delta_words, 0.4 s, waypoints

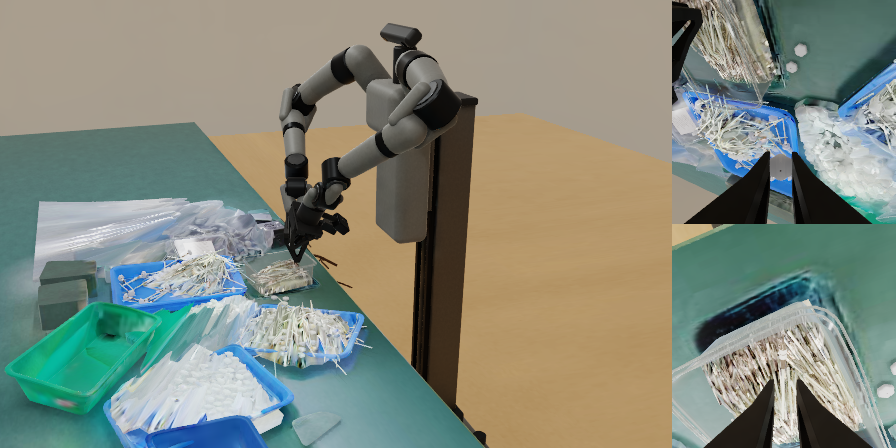R -105 759 1812, 0 100 1, 2 1 -100, 14. L -104 655 1654, -40 86 31, 19 41 -89, 13. Base. Camera 833, 0 34 94, 100 0 0

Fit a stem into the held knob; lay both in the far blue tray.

R left 1 down 4 tipaway 0 open 1 L near 2 tipaway 0 close 13 B500500500
